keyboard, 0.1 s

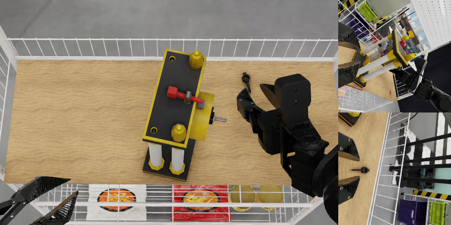R 167 961 408, -21 60 77, 97 2 25, 28. L -162 838 186, 76 20 62, 50 43 -75, 21. Camera 1025, 0 94 35, 100 0 0

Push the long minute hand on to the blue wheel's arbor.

R> f2 w3
